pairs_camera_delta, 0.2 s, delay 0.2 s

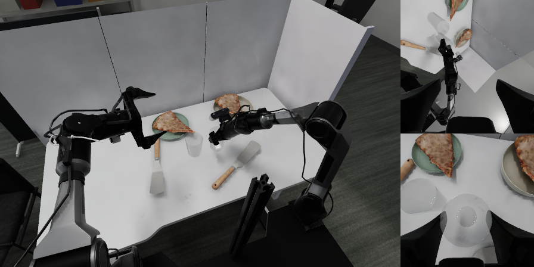R 76 9 959, -33 20 92, 83 -40 38, 71. L -126 -53 640, 62 -24 75, -27 -96 -8, 100. Camera 822, 0 -66 -75

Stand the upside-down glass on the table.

R: position x=+9 y=-17 z=-39 rotation rx=-9.1 ry=+1.2 rz=+15.7 grip=-6 | L: position x=+0 y=+0 z=+0 rotation rx=+0.0 ry=+0.0 rz=-0.1
